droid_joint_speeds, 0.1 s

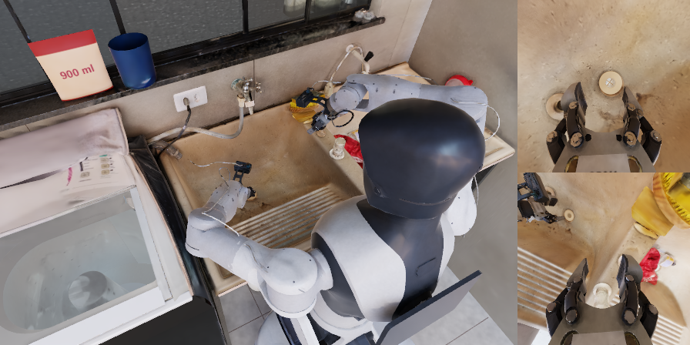R joints 47 -57 -49 -92 38 8 50, 528 -171 349, 41 22 -89, 50 -87 1, 53. L joints 18 -63 22 -66 2 0 -13, 571 101 59, 50 -44 -75, -66 -75 0, 68. Camera -223 436 1261, 56 -28 -78, -44 -90 0

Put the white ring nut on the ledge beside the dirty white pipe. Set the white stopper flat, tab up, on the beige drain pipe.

[0.10, 0.15, -0.07, 0.03, -0.06, -0.16, 0.13, 0.59, -0.14, 0.07, -0.12, -0.26, -0.36, 0.65, -0.47, 0.43]
